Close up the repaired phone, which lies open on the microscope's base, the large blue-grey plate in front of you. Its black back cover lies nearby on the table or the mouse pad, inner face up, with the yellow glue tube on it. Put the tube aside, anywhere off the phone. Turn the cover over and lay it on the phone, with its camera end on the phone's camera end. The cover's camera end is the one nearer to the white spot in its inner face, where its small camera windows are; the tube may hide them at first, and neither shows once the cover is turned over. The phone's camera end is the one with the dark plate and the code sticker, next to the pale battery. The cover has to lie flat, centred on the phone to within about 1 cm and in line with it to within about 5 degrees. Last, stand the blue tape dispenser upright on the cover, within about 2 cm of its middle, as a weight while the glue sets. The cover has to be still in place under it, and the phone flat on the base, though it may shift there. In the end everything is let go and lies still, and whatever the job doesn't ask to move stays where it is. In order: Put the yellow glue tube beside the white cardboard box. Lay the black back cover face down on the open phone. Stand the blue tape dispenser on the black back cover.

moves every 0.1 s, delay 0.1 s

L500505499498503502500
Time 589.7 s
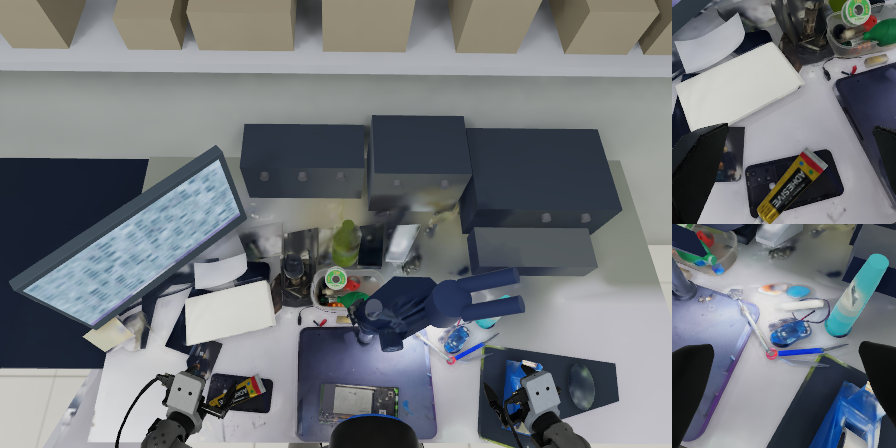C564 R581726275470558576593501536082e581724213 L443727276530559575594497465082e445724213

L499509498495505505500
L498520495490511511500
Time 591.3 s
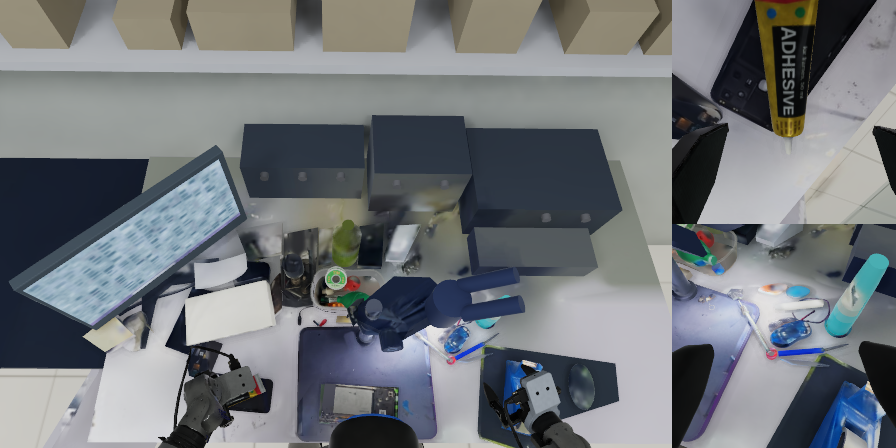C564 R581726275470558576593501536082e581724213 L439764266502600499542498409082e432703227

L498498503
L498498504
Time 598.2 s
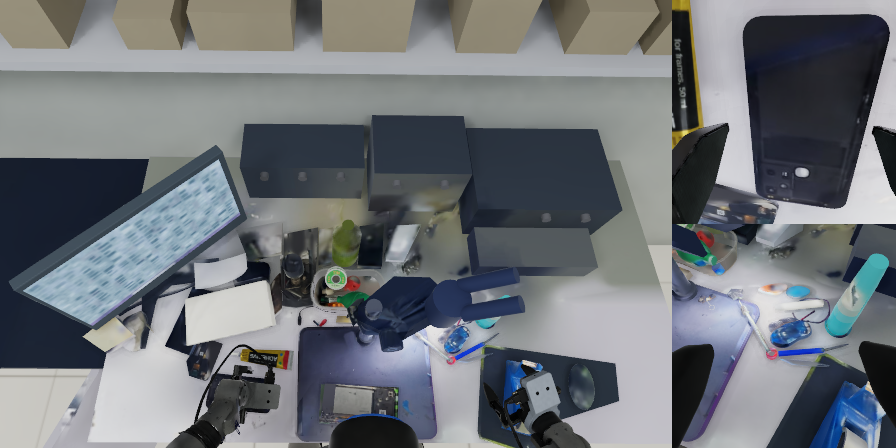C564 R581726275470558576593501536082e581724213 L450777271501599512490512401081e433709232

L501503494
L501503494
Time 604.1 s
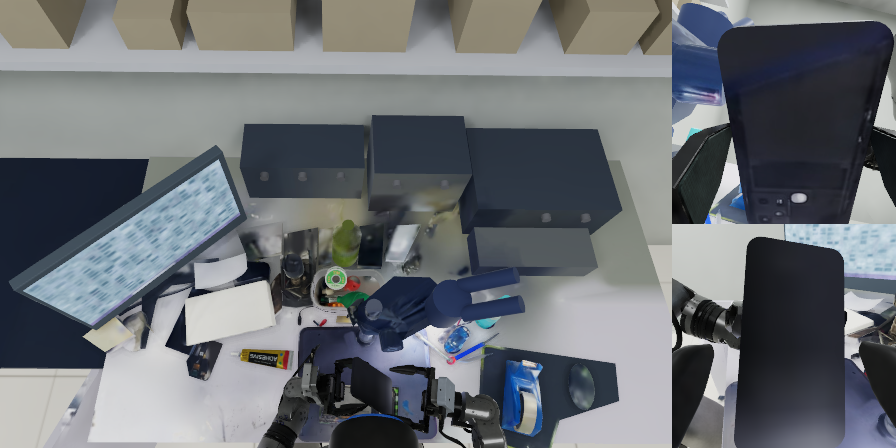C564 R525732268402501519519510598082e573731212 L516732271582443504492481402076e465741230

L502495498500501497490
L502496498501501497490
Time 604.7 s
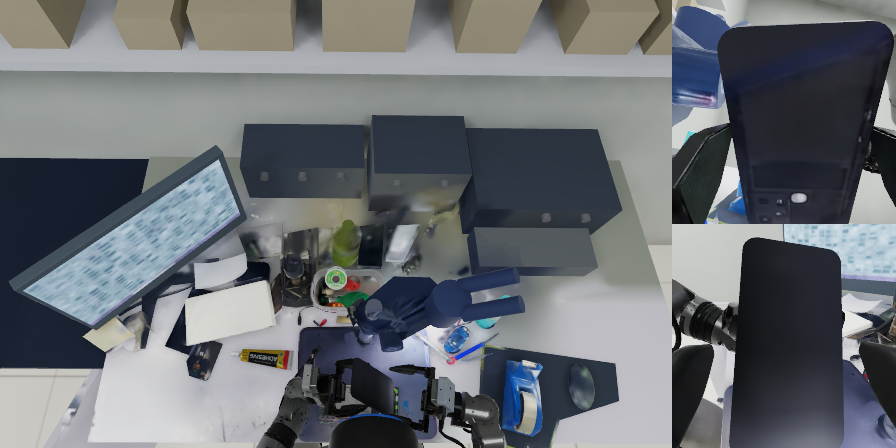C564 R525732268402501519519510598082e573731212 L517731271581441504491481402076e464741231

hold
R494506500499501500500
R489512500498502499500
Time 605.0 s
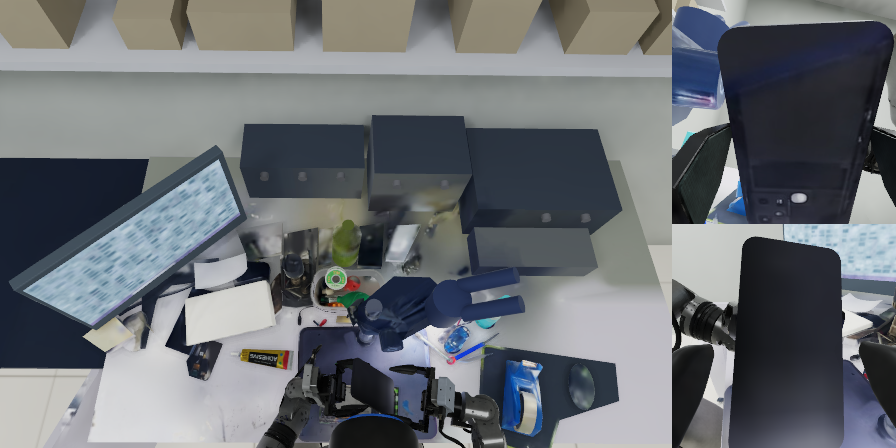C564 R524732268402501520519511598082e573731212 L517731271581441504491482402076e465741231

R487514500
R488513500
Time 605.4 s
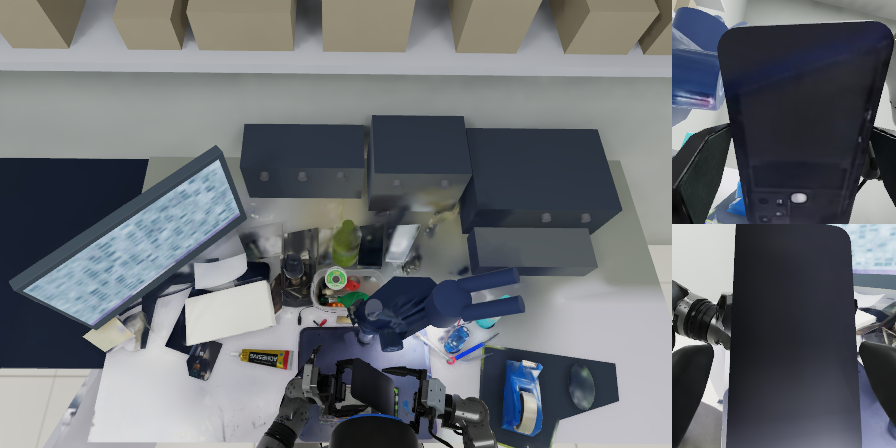C564 R520736268402502521521513597082e571732212 L517730271580441503491482402076e465741231

R499504507
R500504509499499500500
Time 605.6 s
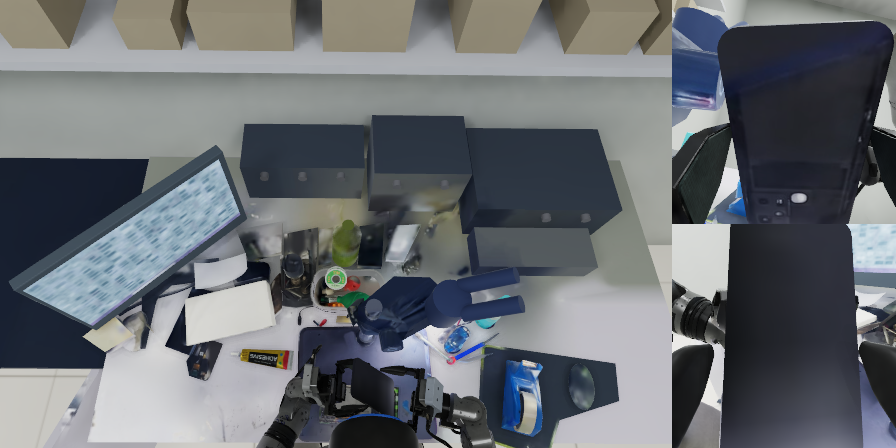C564 R520736269402502521521512597082e571732212 L517730271580441503491482402076e465741231

R499504506497496501500
R497504504494493502500
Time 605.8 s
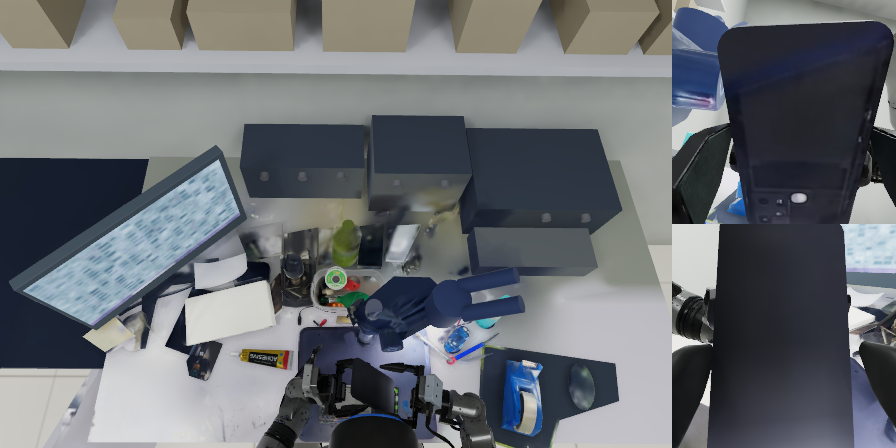C564 R520736270402501519519513597082e571733215 L517730271580441504491482402076e465741231

R498504502493492502500
R498504502493493502500
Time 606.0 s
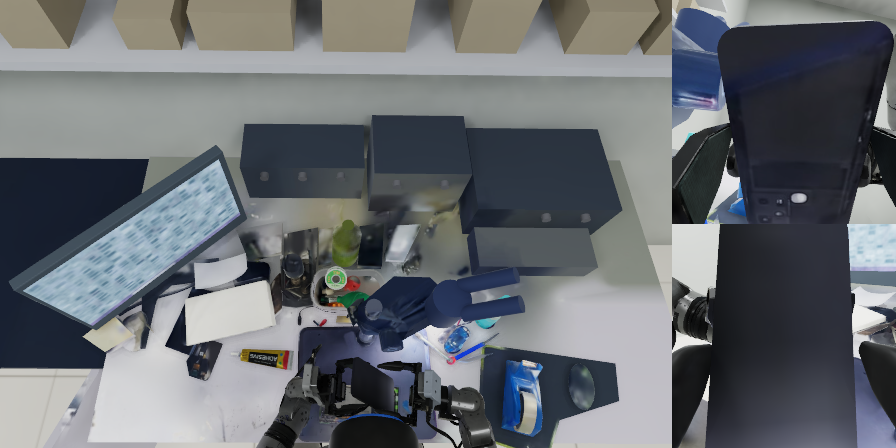C564 R519737270401501515514516598082e571734217 L517730271580441504491482402076e465741231

R499503501495496501500
R500502501
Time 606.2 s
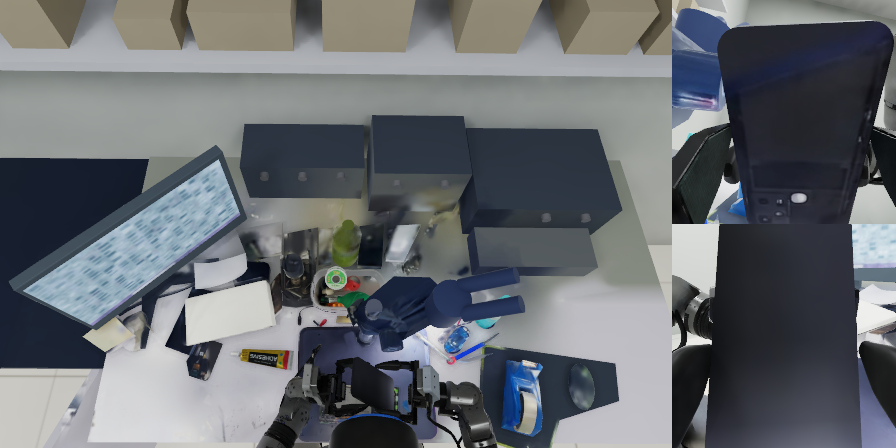C564 R519737270401500510510520598082e572734219 L517730271580441504491482402076e465741231

R501500499500501499490
R501499498501502499490e506495496
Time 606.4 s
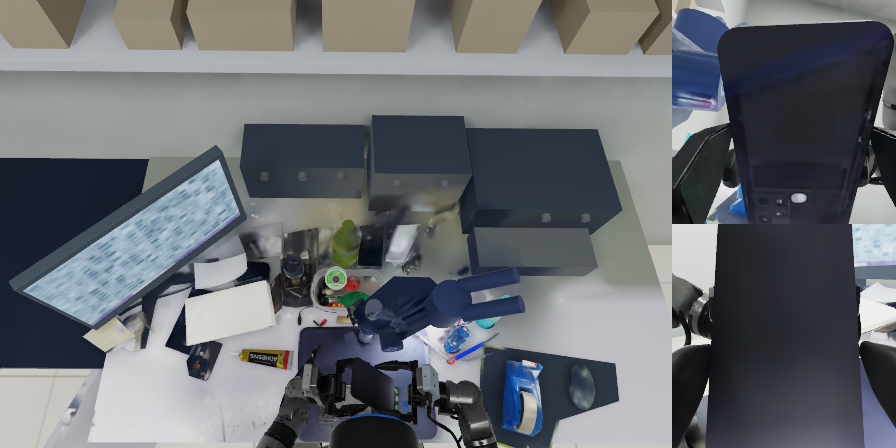C564 R519737269400499509509522597079e572734219 L517730271580441504491482402076e465741231

R501499499501502499482e506495497
R500499501501501499483
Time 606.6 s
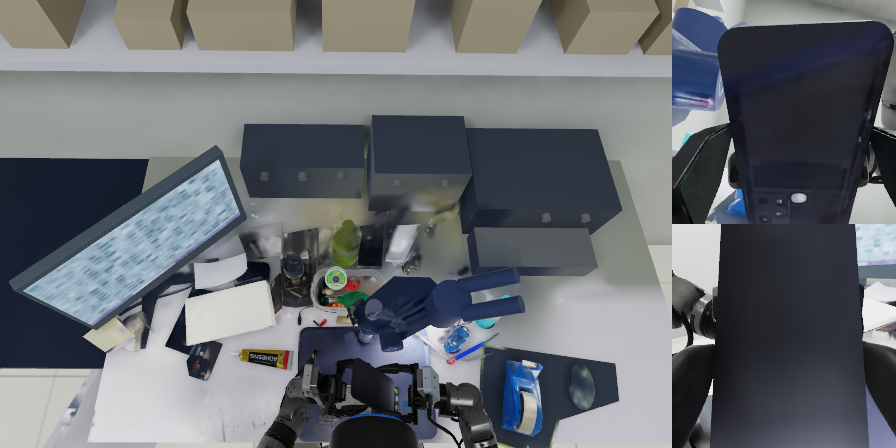C564 R519737269400500510510521597077e573733218 L517730270580440503490482402076e465741231

R500500502501501499484
R500500502501501499484
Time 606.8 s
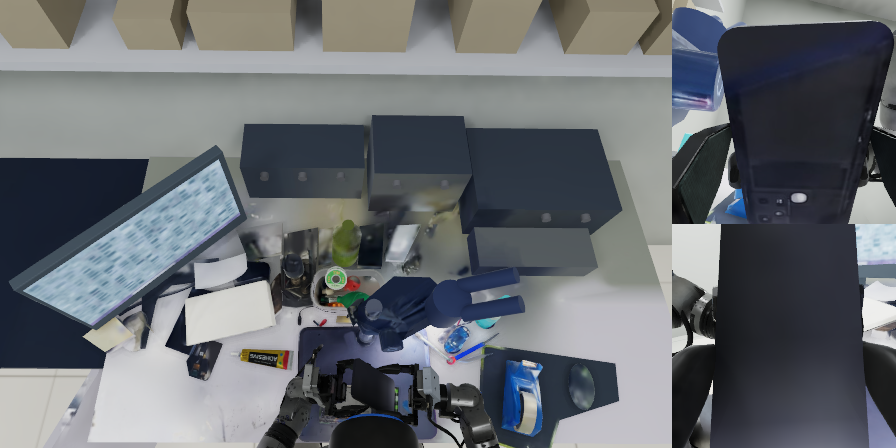C564 R519737269400500510510521597077e574733218 L517730270580440503490482402076e465741231

R500500502
R500500502
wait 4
L500500500499500500514
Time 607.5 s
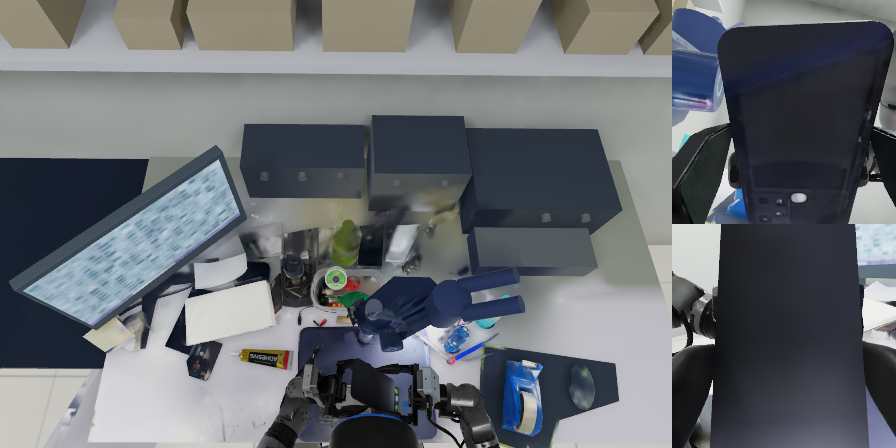C564 R519737269400500510510521597077e574733218 L517730270580440503490482402076e465741231

L500501500499500501507
L500500499500500500505
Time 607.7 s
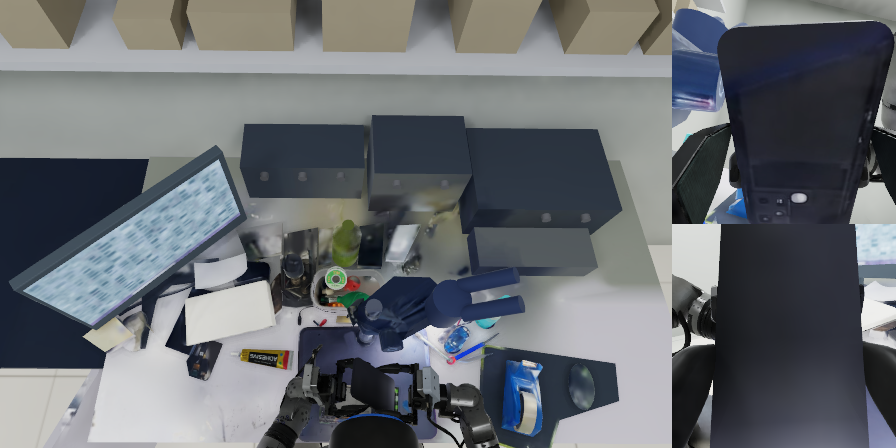C564 R519738270401501512512521597077e574733218 L517730271580441504491481402081e465741231

R500499498
R500499498
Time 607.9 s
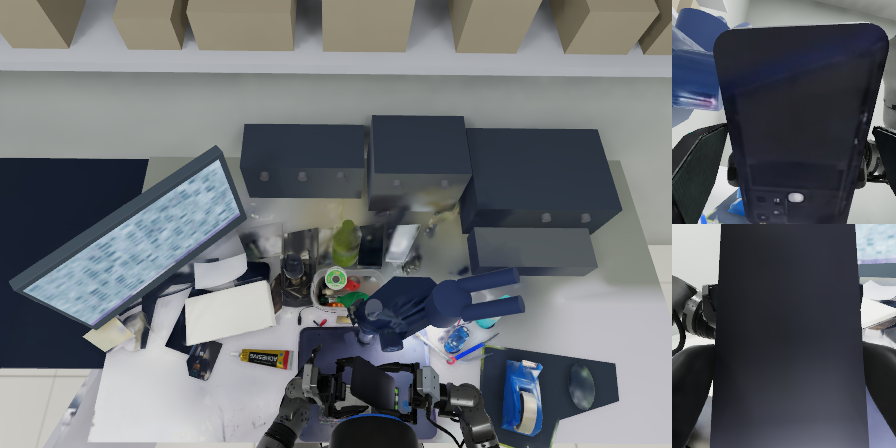C564 R519737270401501512512520597077e574733218 L517730271580441504491481402081e464741231

hold
L494505499
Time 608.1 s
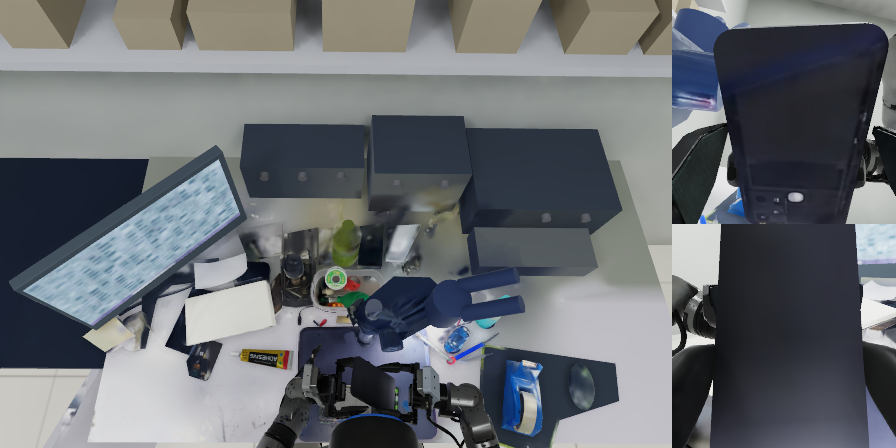C564 R519737270401501512511520597077e574733218 L517730271580441504491482402081e464741231

L487510499
R501505503502498498490 L476513501498497504500
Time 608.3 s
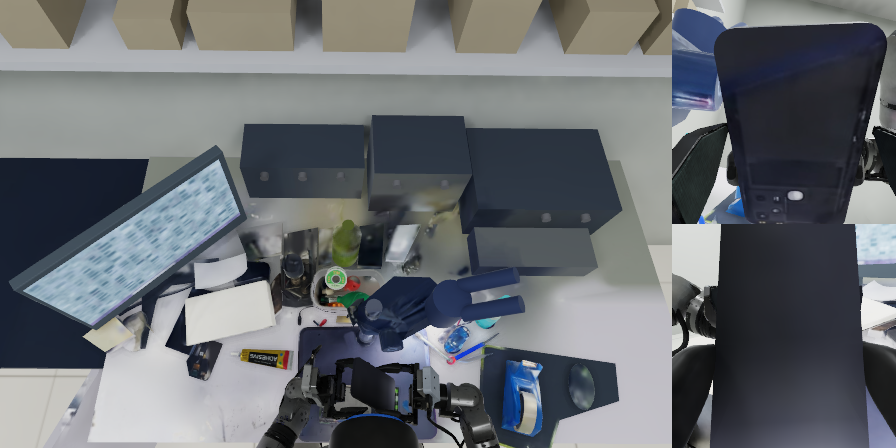C564 R519737269401501511511520597077e574733219 L516731270580440503490482402082e464740230

R502510506505497494490 L467512503496493508500
R503524508509494485490 L458505504494488515500
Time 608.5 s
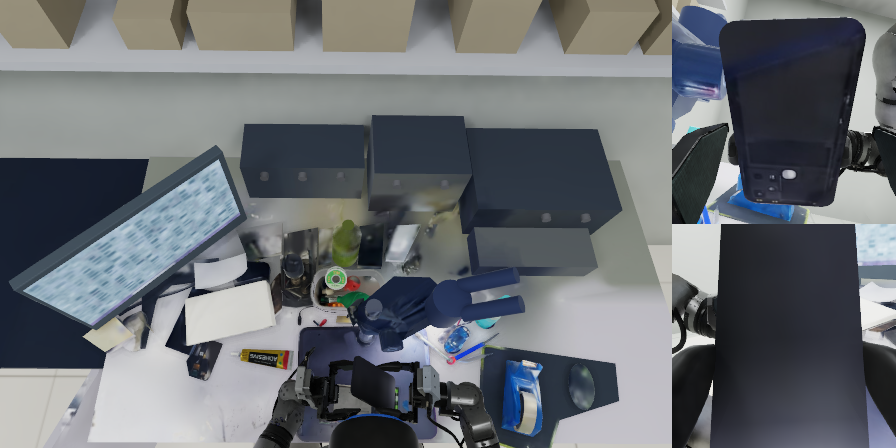C564 R520738271401502510510517598077e574733220 L510735270583445507494479402082e460739228

R504534509511493478490 L454497505492484519500e453469474
R502543504510493471490 L449493505491481523500e451458471
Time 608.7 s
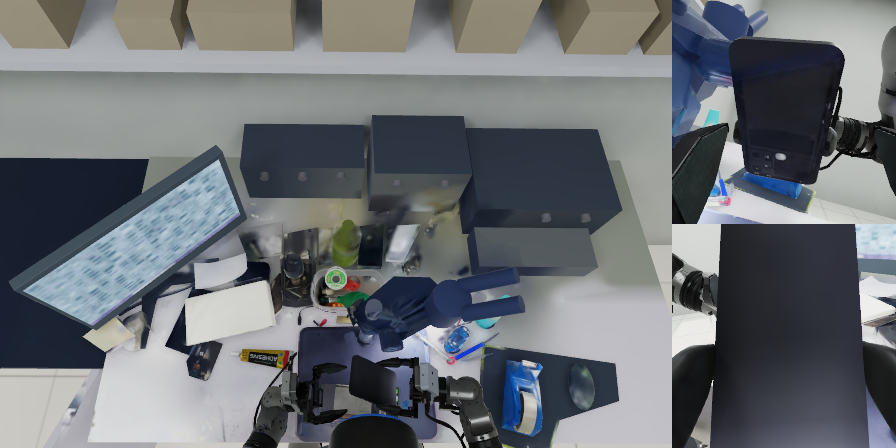C564 R520741272401510508509511599077e575733223 L504736269587452514502475403082e455736225

R500548498508495466490 L448491506492480522500
R496549488504498463490 L444491508492479522500
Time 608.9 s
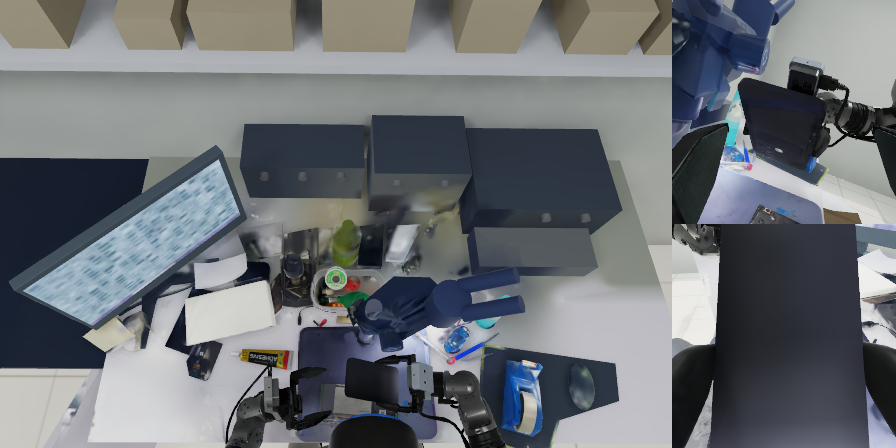C564 R520751273405532505506502600077e576733225 L493735269591471530520468407082e445726218

R492547482502499462490 L441493509493479523500
R490542477498501464490 L441494509493480522500
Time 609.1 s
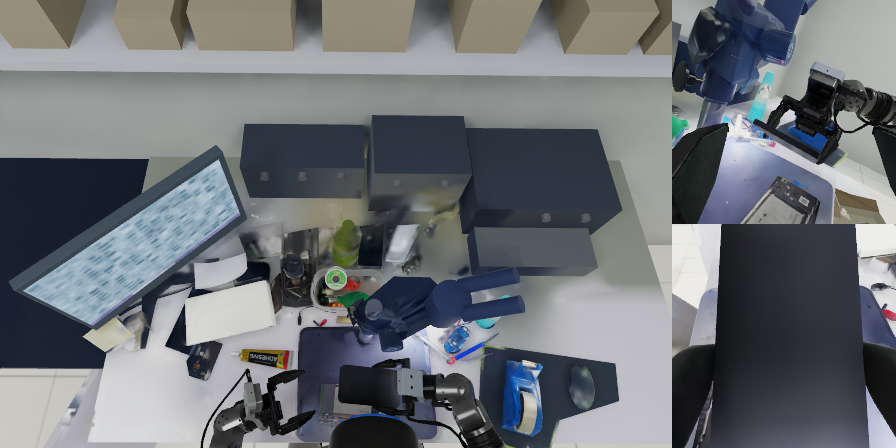C564 R519757271412547505505499600077e577732226 L486735268591482539531465411082e441719214

R490539474495502466490 L444495510495481520500
R493529478495502474490 L456495510498485515500e496475490
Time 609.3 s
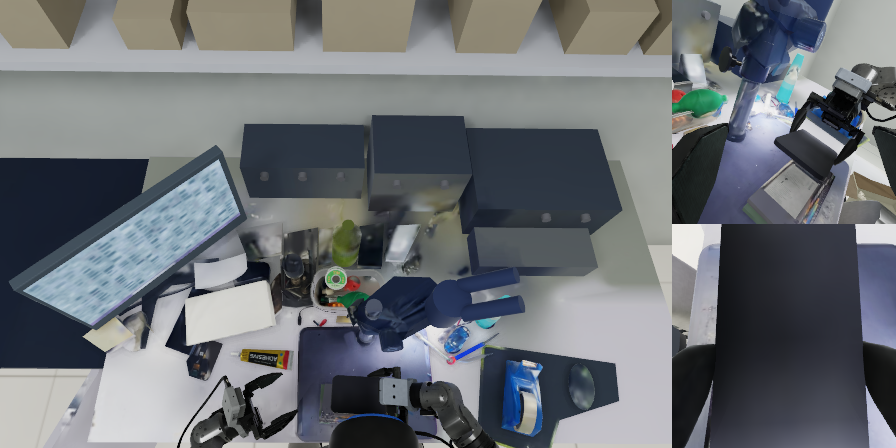C564 R517766266427568504505500600077e576733227 L474735268586500551548464420082e438709210

R495522482496502481490 L466496509499489512500e499485493
R498512489498501490490 L479498507500493507500
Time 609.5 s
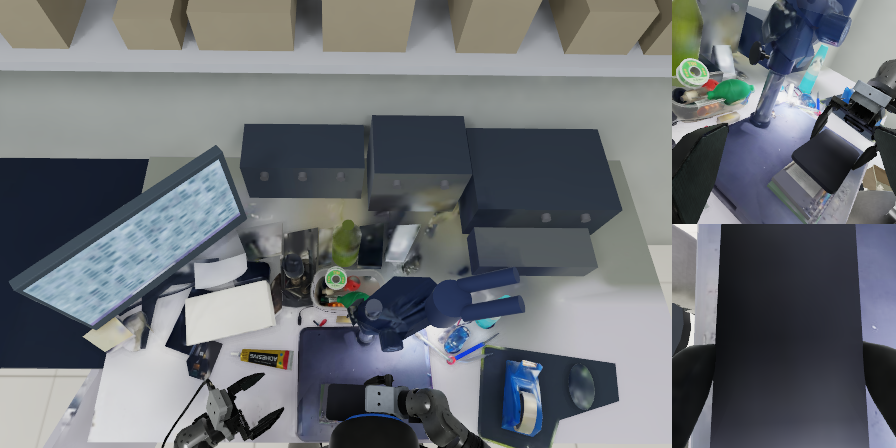C564 R516770263436577503506501600077e575734229 L468734269582505557555467423082e438705208

R499506493499500495490 L487499504499496504500
R501502497 L493499504500498502500
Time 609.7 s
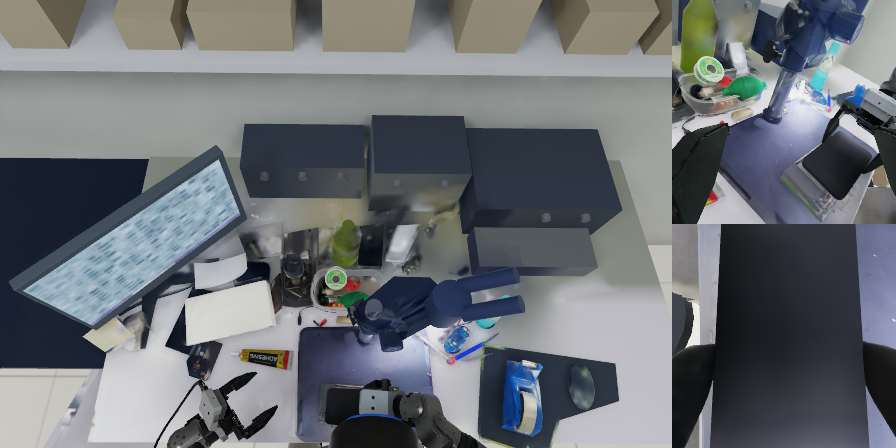C564 R516771262438579503507502600077e574735230 L467734270581507558557468424082e438705208

L494500503
L495500502
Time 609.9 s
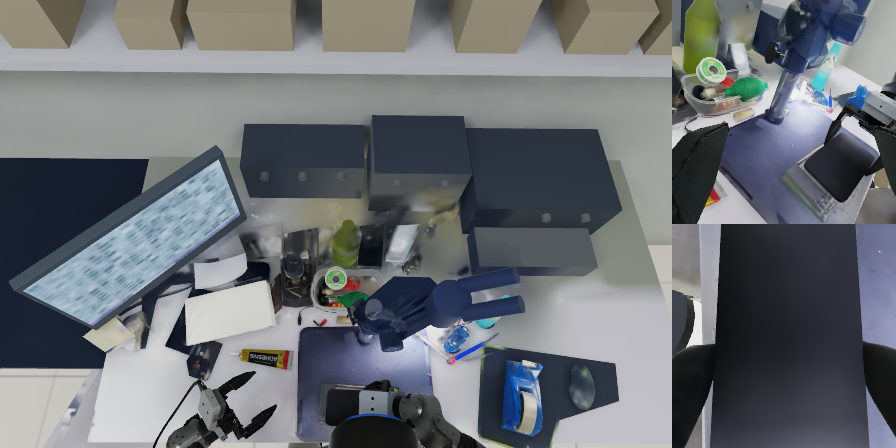C564 R516771262439579503507502600077e574735230 L466734270581507558557468425082e438705208

L495500502
L496500502
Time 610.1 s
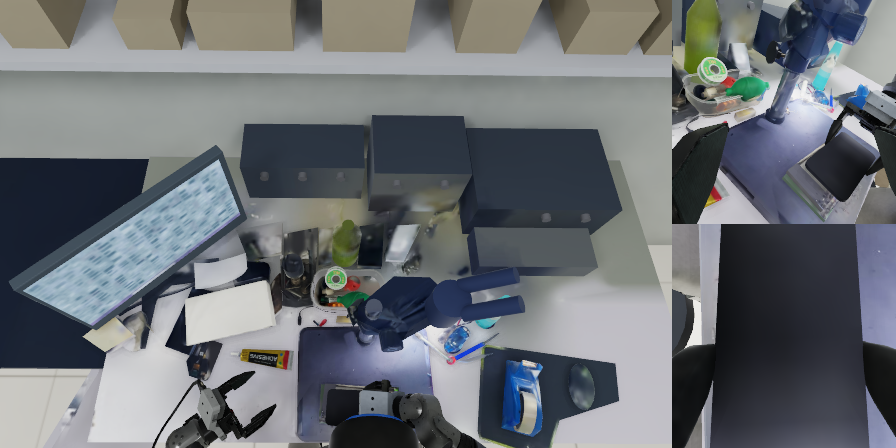C564 R516771262439579503507502600077e574735230 L466734270581508558558468425082e438705208

L497500501
L498500501
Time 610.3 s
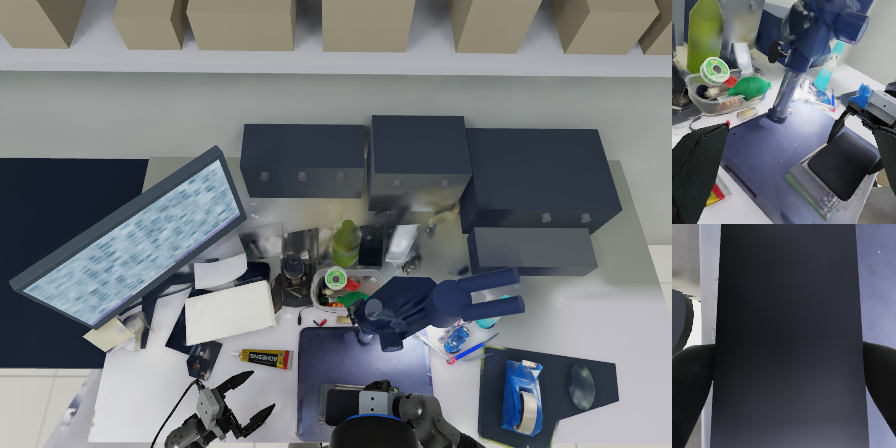C564 R516771262439579503507501600077e574735230 L465734270580508559558468425082e438704208

hold
hold
